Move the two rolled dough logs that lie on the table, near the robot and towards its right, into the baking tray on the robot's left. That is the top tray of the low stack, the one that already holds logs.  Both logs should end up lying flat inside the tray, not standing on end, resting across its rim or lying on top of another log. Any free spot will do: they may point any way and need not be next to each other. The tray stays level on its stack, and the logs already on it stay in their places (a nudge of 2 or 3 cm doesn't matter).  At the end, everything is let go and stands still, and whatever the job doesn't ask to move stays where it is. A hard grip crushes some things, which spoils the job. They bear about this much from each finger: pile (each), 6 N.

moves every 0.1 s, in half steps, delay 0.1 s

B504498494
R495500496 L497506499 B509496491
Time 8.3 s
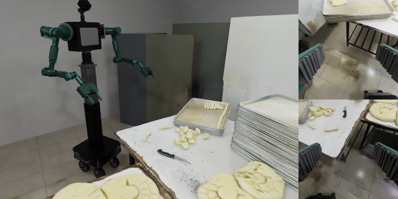C520 R395643627566565462448503415080e284598690 L513646824564567461447500415080e407597892 E500547

R495502496 L497506499 B514495489
R495502496 L498504501 B517493487
L498504501 B518493486
L497504499 B518492486
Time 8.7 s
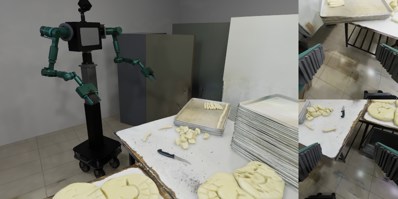C520 R394643624565565461446503416080e284598689 L516646818563567460446500416080e410597889 E500547

B518492486
B518492486
B518492486
B518493486
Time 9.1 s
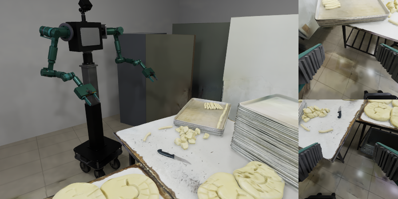C520 R392643618564565459444503417080e284598686 L519646809562567458443500418080e415597883 E500547

B518493486
B518493486
B518492486
B518492486
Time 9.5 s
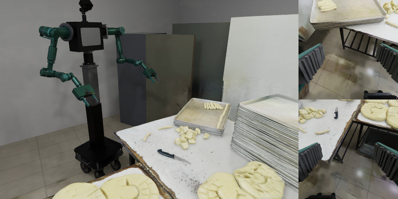C520 R390643613563565457442503419080e284598684 L522646800561567456441500419080e421597876 E500547

B518492486
B518492486
B518492486
B518492486
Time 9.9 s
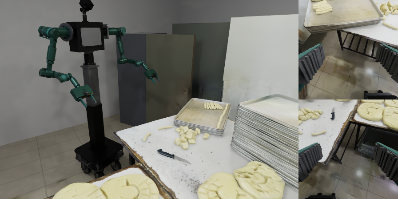C520 R388643607562565456440503420080e283598681 L525646791559567455439500421080e426597870 E500547

B518492486
B518493486
B518493486
B518493486
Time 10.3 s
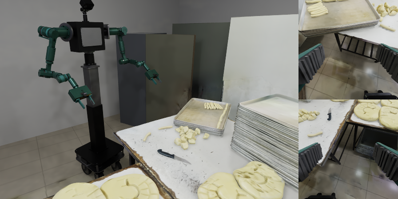C520 R386643602561565454438503422080e283598678 L527646781558567453437500422080e430597863 E500547

B518492486
B518492486
B518492486
B518492486
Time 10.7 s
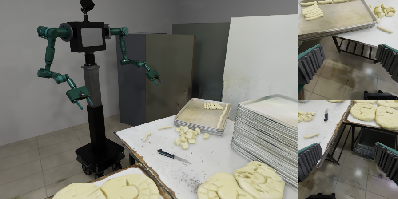C520 R383643596559565452435503424080e283598676 L530646772557567452435500424080e435597857 E500547

B518493486
B519493486
B519493486
B519492486
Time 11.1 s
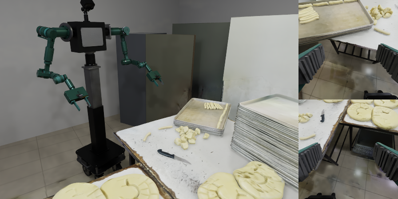C520 R380643591558565451433503425080e282598673 L532646763555567450433500426080e439597850 E500547

B518492486
B518492486
B518492486
B518493486
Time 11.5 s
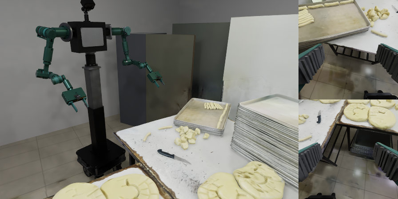C520 R378643586557565449431503427080e282598671 L534646753554567448431500428080e444597843 E500547

B518493486
B518493486
B518492486
B518492486
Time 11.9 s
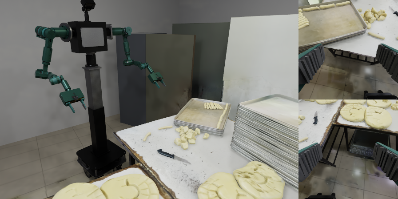C520 R375643581555565448429503429080e281598668 L535646744553567447429500430080e448597836 E500547

B518492486
B519493486
B519493486
B519493486
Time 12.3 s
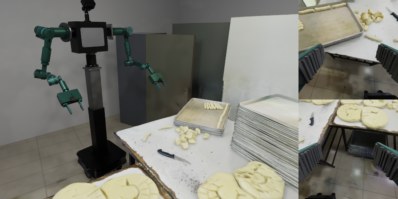C520 R372643576554565446428503431080e281598665 L536646734551567446427500432080e451597829 E500547

B518492486
B518492486
B518492486
B518493486
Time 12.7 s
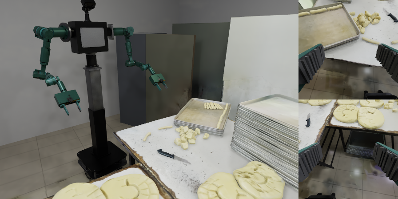C520 R369643570552565445426503433080e280598663 L538646725550567444425500434080e455597821 E500547

B518493486
B518493486
B518493486
B519492486
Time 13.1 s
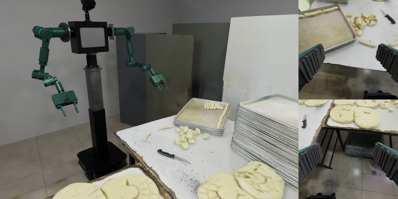C520 R365643566551565443424503435080e279598660 L538646715548567443423500436080e459597814 E500547

B519492486
B519492486
B519493486
B518493486
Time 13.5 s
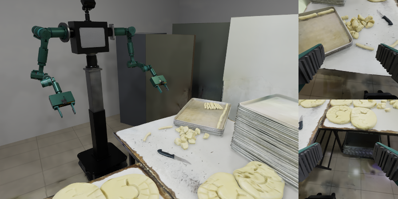C520 R362643561549565442422503437080e278598657 L539646705547567442422500438080e462597806 E500547

B518493486
B518493486
B518492486
B518492486
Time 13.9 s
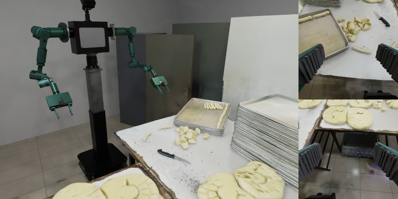C520 R358643556548565441421503439080e277598655 L539646696545567440420500440080e465597799 E500547

B518492486
B519493486
B519493486
B519493486
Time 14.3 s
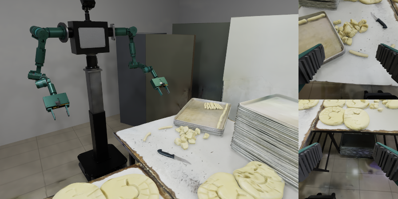C520 R354643551546565439419503442080e276598652 L539646686543567439418500442080e467597791 E500547

B518493486
B518493486
B518493486
B518493486
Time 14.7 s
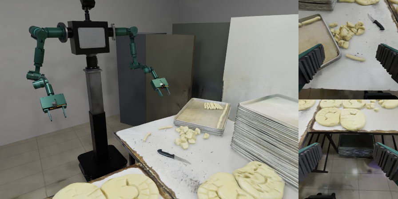C520 R351643547544565438417503444080e275598650 L539646676542567438417500444080e470597783 E500547

B519493486
B519492486
B519492486
B519492486
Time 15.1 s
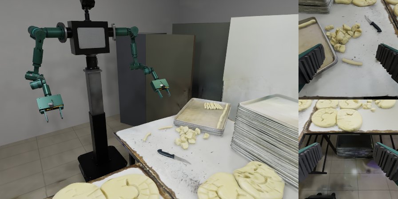C520 R347643542543565437416503446080e274598647 L538646667540567437415500447080e473597775 E500547

B518493486
B518493486
B518493485
B518493486
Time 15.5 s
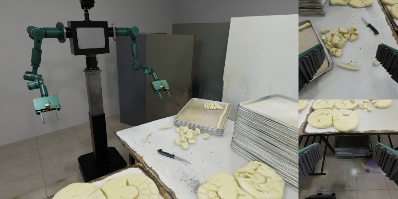C520 R342643538541565436414503448080e273598645 L537646657538567436414500449080e475597767 E500547

B519493486
B519493486
B519493486
B518493486
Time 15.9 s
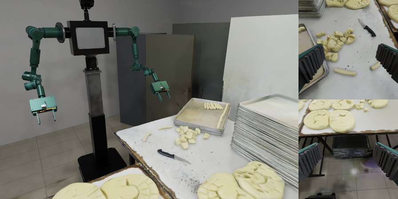C520 R338643533539565435413503451080e271598642 L536646647537567435413500451080e477597760 E500547

B518493486
B518493486
B518493486
B519493486
